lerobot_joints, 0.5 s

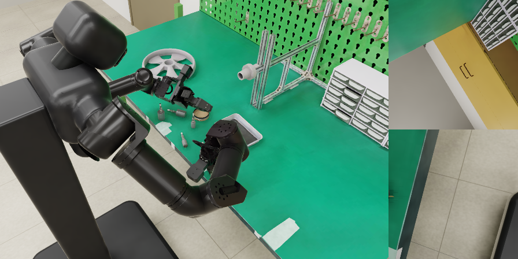R joints -32 -43 49 -94 67 -67 62, 379 -203 20, 13 3 -99, -26 97 0, 21. L joints -10 14 -13 -92 68 48 -25, 477 -20 186, 40 -92 0, -46 -20 87, 31. Camera -158 -785 1059, 42 57 -71, 81 -59 0
{"right_j1.pos": -31.6, "right_j2.pos": -43.2, "right_j3.pos": 48.6, "right_j4.pos": -93.9, "right_j5.pos": 67.5, "right_j6.pos": -66.8, "right_j7.pos": 62.4, "right_grip.pos": 19, "left_j1.pos": -10.3, "left_j2.pos": 14.4, "left_j3.pos": -12.8, "left_j4.pos": -92.1, "left_j5.pos": 68.1, "left_j6.pos": 48.5, "left_j7.pos": -24.7, "left_grip.pos": 29}

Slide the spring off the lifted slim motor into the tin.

{"right_j1.pos": -33.9, "right_j2.pos": -44.9, "right_j3.pos": 42.9, "right_j4.pos": -99.9, "right_j5.pos": 67.6, "right_j6.pos": -69.4, "right_j7.pos": 52.3, "right_grip.pos": 0, "left_j1.pos": -10.3, "left_j2.pos": 14.4, "left_j3.pos": -12.8, "left_j4.pos": -92.1, "left_j5.pos": 68.1, "left_j6.pos": 48.5, "left_j7.pos": -24.7, "left_grip.pos": 28}
